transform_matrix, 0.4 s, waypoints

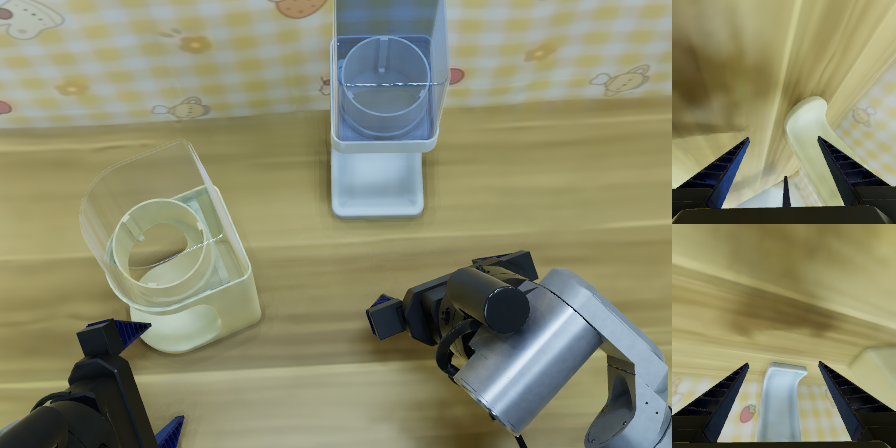R 412 -155 59, 36 11 -93, -25 97 2, 103. L 352 138 49, 48 -29 -83, 88 19 44, 103. Camera 184 -25 1022, 30 -4 -95, -12 -99 0
right matrix: -0.897 -0.251 0.363 0.412 -0.227 0.968 0.109 -0.155 -0.379 0.015 -0.925 0.059; gripper: 0.103
left matrix: -0.032 0.878 0.478 0.352 0.936 0.194 -0.294 0.138 -0.350 0.438 -0.828 0.049; gripper: 0.103

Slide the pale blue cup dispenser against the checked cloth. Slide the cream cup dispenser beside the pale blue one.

right matrix: -0.887 -0.282 0.365 0.405 -0.251 0.959 0.128 -0.160 -0.386 0.022 -0.922 0.062
left matrix: -0.058 0.949 0.310 0.393 0.853 0.208 -0.478 0.153 -0.519 0.237 -0.822 0.043
